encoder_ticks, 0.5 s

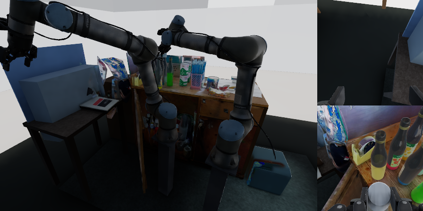R joints -11 -96 -78 -56 86 6, 286 451 1014, 21 63 -75, 94 -33 -2, 34. L joints 68 -105 -55 -86 72 40, -538 649 1045, -23 46 -86, 92 40 -3, 88. Camera -753 -248 1201, 74 50 -45, 56 -83 0
1918,952,1158,1416,3031,2121,34,2821,853,1423,1067,2863,2504,88

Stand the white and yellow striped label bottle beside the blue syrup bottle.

1851,805,1318,1410,3062,2075,0,2821,853,1423,1067,2863,2504,88
